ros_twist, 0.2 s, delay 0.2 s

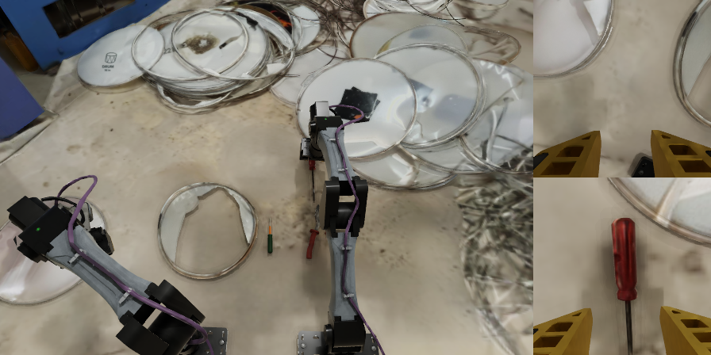R 566 -150 73, 31 0 -95, -4 -100 -1, 47. L 154 392 224, 27 16 -95, 45 -89 -2, 32. Camera -116 -5 945, 56 1 -83, 3 -100 1

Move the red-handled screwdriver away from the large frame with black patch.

right_twist: {linear: {x: 0.001, y: 0.000, z: -0.004}, angular: {x: -0.01, y: 0.01, z: -0.01}}
right_gripper: {position: 0.048}
left_twist: {linear: {x: 0.000, y: 0.000, z: 0.000}, angular: {x: 0.00, y: 0.00, z: 0.00}}
left_gripper: {position: 0.032}
